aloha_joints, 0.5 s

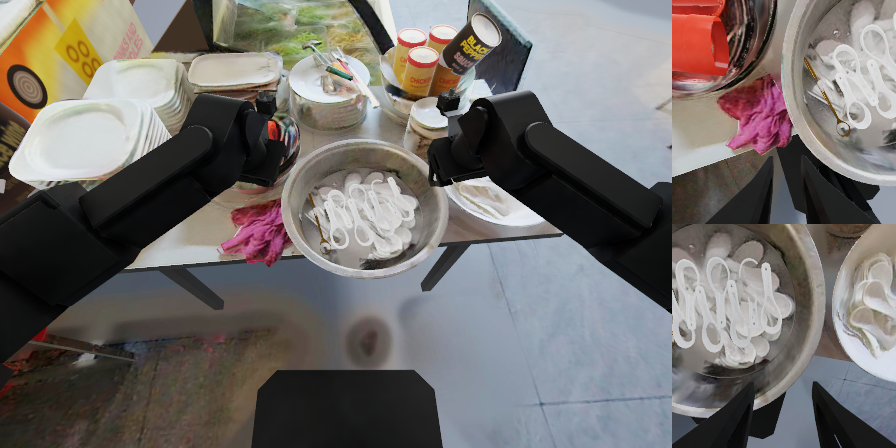R joints -38 32 52 -101 -42 -35 88, 559 -165 216, 24 7 -97, 26 -96 -1, 45. L joints 39 -31 -55 101 42 37 -89, 558 157 213, 23 -6 -97, -26 -97 0, 21. Torso joints 0. Base. Camera 220 28 638, 50 0 -87, 0 -100 -1
[0.687, -0.536, -0.953, 1.761, 0.725, 0.651, -1.547, 0.21, -0.668, 0.552, 0.912, -1.767, -0.732, -0.610, 1.543, 0.45, 0.000, 0.000, 0.000, 0.000]

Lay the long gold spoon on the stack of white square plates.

[0.687, -0.536, -0.953, 1.761, 0.725, 0.651, -1.547, 0.21, -0.668, 0.552, 0.912, -1.767, -0.732, -0.609, 1.543, 0.45, 0.000, 0.025, -0.001, 0.000]
